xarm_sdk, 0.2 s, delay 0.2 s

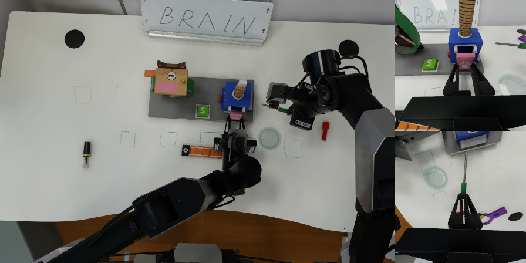R 405 -222 80, 5 20 -98, 97 -26 0, 9. L 383 -81 41, 96 -4 -28, -4 -100 1, 29. Camera 195 14 951, 17 1 -99, 3 -100 0
right.set_servo_cartesian([404.7, -222.4, 80.2, -179.9, -12.0, 75.1])
right.set_gripper_position(81)
left.set_servo_cartesian([383.1, -81.3, 40.8, 178.0, -73.5, -0.2])
left.set_gripper_position(252)

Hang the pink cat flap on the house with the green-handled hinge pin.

right.set_servo_cartesian([404.9, -204.3, 78.1, -182.2, -13.0, 83.6])
right.set_gripper_position(0)
left.set_servo_cartesian([383.3, -81.2, 40.6, 178.1, -73.5, -0.3])
left.set_gripper_position(0)
